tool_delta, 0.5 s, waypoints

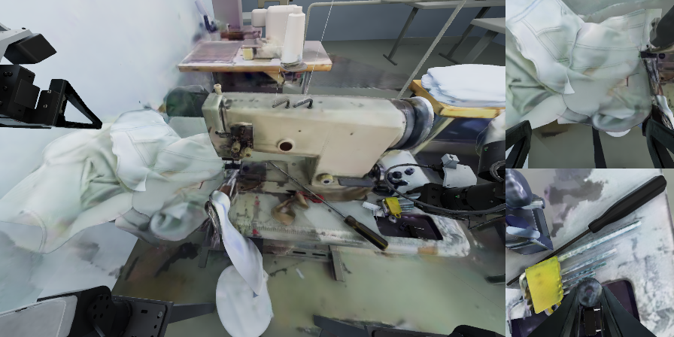R 441 422 202, 14 91 39, 95 -1 -32, 21. L -329 153 240, 5 87 49, 100 -1 -9, 98. Camera 476, -4 78 63, 100 5 0

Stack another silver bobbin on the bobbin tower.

R584534536511502481496 L500500500
